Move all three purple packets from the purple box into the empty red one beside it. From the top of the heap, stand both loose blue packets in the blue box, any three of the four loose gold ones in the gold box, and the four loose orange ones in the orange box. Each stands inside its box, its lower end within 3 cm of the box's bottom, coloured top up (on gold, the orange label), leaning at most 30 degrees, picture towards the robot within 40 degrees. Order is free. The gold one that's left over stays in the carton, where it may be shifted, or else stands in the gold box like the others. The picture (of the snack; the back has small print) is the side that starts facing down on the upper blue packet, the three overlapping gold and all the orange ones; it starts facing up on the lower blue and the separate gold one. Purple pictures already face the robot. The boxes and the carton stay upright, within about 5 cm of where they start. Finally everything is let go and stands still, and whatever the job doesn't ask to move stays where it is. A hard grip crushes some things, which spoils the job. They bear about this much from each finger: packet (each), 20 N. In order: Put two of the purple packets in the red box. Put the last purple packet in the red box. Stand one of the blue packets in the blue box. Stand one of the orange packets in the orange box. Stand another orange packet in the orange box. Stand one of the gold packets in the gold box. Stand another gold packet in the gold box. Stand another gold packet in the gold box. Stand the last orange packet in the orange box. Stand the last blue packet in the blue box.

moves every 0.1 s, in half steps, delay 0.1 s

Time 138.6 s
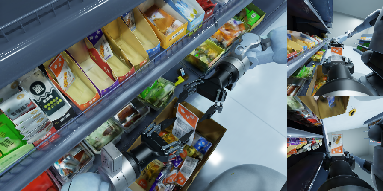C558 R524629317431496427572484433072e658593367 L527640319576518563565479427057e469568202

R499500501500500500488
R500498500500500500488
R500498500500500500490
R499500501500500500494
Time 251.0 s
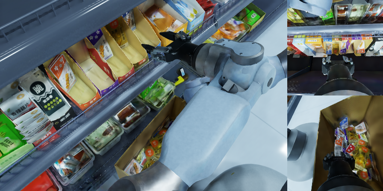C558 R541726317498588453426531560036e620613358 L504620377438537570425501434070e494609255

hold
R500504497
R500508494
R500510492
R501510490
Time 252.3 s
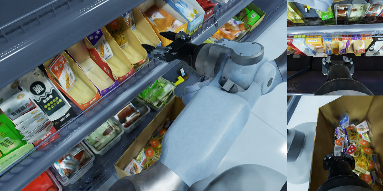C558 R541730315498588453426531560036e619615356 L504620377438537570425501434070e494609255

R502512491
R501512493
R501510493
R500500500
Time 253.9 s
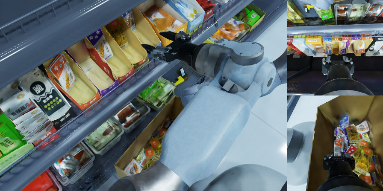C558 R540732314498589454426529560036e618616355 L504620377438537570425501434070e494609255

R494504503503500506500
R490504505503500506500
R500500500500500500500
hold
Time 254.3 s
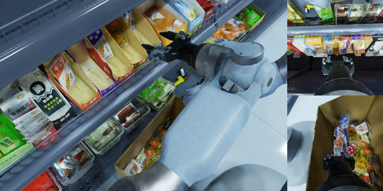C558 R540732314496589455425527560037e619616355 L504620377438537570425501434070e494609255

hold
hold
hold
R499500499
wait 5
R499504501
hold
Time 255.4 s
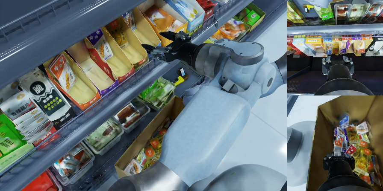C558 R540732314496589455425527560037e619616355 L504620377438537570425501434070e494609255

hold
R500500500
hold
R499498501505500507500
R499494501509500511500
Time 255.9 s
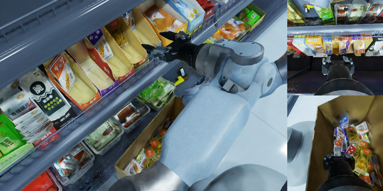C558 R540732314495589455425527561037e620616355 L504620377438537570425501434070e494609255

R499492501508500510500
R497490500503500506500
R496492502
R494492503503500503500
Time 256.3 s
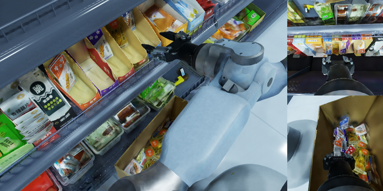C558 R540731315491591459424520562037e623616356 L504620377438537570425501434070e494609255

R494492503
R494490503503500506500
R493490505
R492490506504500504500
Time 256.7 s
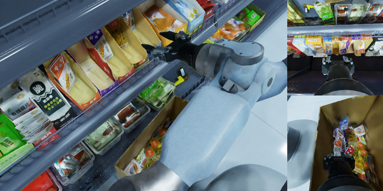C558 R539730315489591460423518562037e625615356 L504620377438537570425501434070e494609255

R493490507
R492490506503500506500
R490490508503500506500
R492490509506500505500
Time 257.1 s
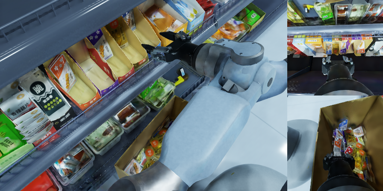C558 R538728315487592462423515562037e626615357 L504620377438537570425501434070e494609255

R489488509506500505500
R488488510505502507500
R488488510505502507500
R486488512505500507500
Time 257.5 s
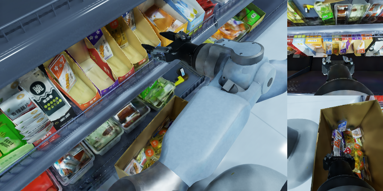C558 R536726316484592464422510562037e627614357 L504620377438537570425501434070e494609255

R486488512505500507500
R485488513507500507500
R485490513507500507500
R490490508503500506500
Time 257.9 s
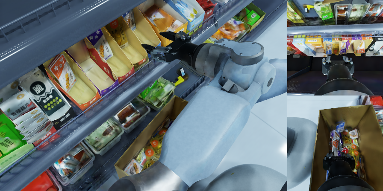C558 R534725318480593468422504563037e629614358 L504620377438537570425501434070e494609255

R493496507
R493498507503500503500
R490498508504500504500
R490500505
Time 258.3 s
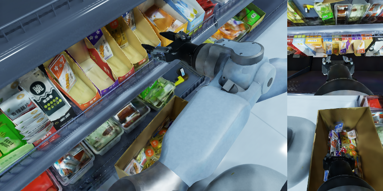C558 R532724320477593470422501563037e629614358 L504620377438537570425501434070e494609255

R496500502
R497502503
R497504503
R497506503
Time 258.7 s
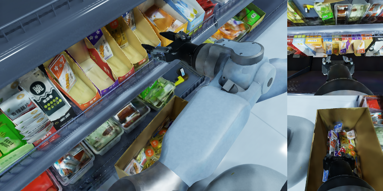C558 R531724321476593471422500563037e629614358 L504620377438537570425501434070e494609255

R500500500
R500500500
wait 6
R503498497
R508496494497500497500
R511496491
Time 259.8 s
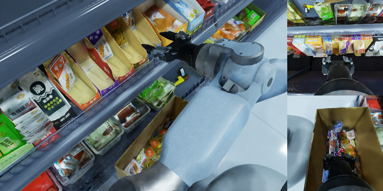C558 R531725320476593471422500563037e628614358 L504620377438537570425501434070e494609255

R510496495498502496500
R508498494
R511500491497500497500
R514500491496500496500
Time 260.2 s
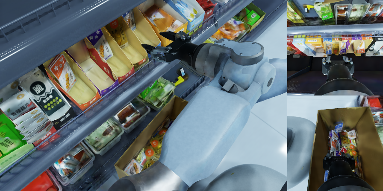C558 R532724319478593470422502563037e629614358 L504620377438537570425501434070e494609255

R512502492
R510502492
R514502491497500497500
R515504489497500494500
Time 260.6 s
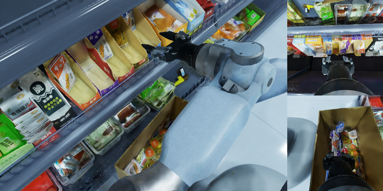C558 R534724318479593468422504563037e629614358 L504620377438537570425501434070e494609255

R514504491
R511502491497500497500
R512502490496500496500
R515504489
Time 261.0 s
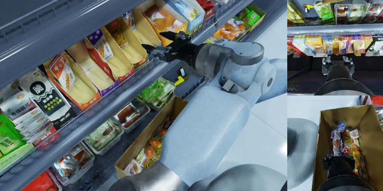C558 R536724317481593467423507563037e629614358 L504620377438537570425501434070e494609255

R512504492
R512508492497500497500
R510512492
R510514492
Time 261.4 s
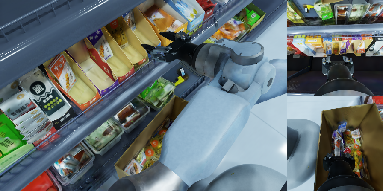C558 R537725316483592466423509563037e629614358 L504620377438537570425501434070e494609255

R507510493
R505510494
R503512497
R504516496
